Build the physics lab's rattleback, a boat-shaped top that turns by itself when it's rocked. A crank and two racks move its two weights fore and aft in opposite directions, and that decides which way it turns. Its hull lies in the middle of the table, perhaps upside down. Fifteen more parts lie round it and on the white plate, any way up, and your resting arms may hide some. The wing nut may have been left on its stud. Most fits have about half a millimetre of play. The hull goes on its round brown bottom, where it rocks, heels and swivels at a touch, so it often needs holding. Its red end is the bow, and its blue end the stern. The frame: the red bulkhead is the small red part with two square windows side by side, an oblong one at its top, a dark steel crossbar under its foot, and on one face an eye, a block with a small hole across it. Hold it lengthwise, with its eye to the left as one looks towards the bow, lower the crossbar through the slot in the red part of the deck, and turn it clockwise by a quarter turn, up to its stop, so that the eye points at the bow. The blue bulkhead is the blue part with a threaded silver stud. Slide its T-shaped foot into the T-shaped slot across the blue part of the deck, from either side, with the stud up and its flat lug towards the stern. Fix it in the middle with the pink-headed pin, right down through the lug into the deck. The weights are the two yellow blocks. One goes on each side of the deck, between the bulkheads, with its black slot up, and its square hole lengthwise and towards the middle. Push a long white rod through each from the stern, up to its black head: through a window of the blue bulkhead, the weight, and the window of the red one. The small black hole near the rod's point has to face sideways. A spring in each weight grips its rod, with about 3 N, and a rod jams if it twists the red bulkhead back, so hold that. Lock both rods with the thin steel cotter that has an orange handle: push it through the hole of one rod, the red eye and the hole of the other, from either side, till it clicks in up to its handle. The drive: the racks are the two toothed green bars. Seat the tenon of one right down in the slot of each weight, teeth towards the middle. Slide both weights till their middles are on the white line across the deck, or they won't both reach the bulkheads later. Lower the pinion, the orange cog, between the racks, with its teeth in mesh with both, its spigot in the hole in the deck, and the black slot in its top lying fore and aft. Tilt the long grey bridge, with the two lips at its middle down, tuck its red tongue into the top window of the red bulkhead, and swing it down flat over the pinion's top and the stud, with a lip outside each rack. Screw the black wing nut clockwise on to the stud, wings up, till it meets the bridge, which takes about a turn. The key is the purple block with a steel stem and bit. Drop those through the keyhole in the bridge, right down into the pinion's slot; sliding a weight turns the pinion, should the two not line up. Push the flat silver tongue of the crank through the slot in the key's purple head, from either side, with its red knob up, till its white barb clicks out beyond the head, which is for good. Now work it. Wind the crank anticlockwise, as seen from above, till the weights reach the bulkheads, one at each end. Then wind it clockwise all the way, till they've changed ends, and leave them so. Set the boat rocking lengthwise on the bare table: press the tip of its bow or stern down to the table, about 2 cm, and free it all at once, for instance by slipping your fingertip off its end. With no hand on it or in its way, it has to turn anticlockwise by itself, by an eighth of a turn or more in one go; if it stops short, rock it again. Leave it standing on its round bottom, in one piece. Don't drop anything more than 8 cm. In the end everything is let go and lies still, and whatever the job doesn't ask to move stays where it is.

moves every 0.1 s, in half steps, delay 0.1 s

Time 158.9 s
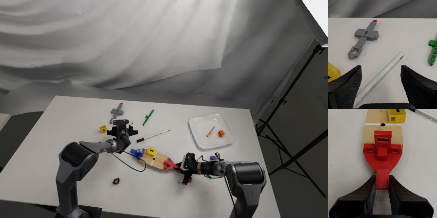C551 R524726334428565526534500594018 L447714390482555582598510515061

L413510473510448493500
L417508472510452493500
L426506472509458496500
L437504475510464497500
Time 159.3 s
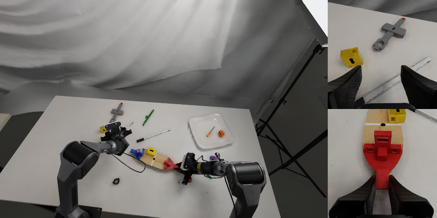C551 R524726334428565526534500594018 L435717386465553577592504539061

L454500484507476501500
L461500493507482501500
L463502498505486502500
L464504500505486502500
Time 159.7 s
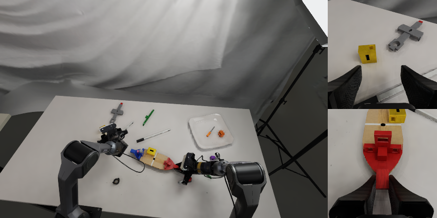C551 R524726334428565526534500594018 L429718384457552574586501550061

L468504502505488502500
L470502503506490504500
L473500504506490504500
L474498506506490504500
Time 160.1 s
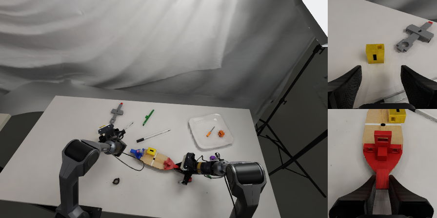C551 R524726334428565526534500594018 L425720384453552572584500555061

L476496505504492505500
L483492506504494505500
L488488508506496504500
L490488507505496502500
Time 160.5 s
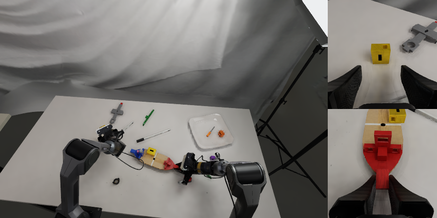C551 R524726334428565526534500594018 L423721383451551570582501557061

L492488506505496502500
L493486508505498502500
L495488507
L496492506
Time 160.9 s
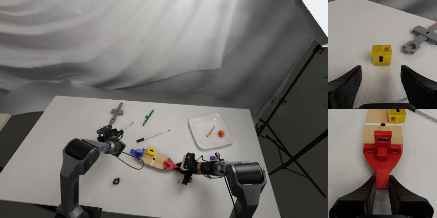C551 R524726334428565526534500594018 L422721384450551570582501558061

L499494503
L501496502
hold
hold
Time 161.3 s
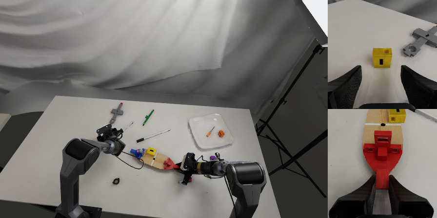C551 R524726334428565526534500594018 L422720384449549571581500558061

L492506515
L486510525
L483514528502502499500
L487520524
L492522520
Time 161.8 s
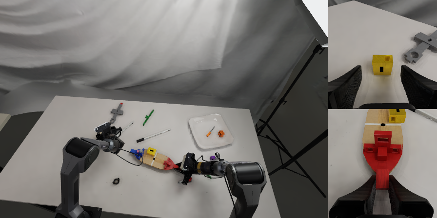C551 R524726334428565526534500594018 L419720388449548571581500559061

L495522516
L498518510
L498516510
L498516510
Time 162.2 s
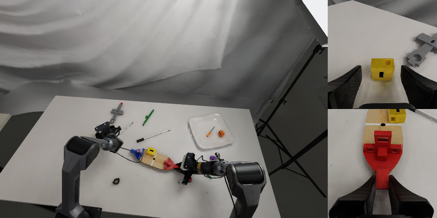C551 R524726334428565526534500594018 L417722390449547572581500558061

L496518511
L496518511
L499516507
L502514504
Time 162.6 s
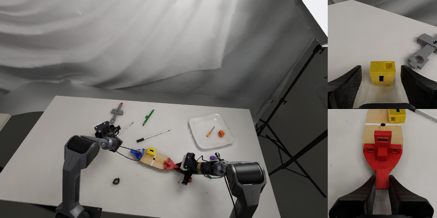C551 R524726334428565526534500594018 L416723392449547572581500558061

L504512503
L504512500
L504510500
L504510500
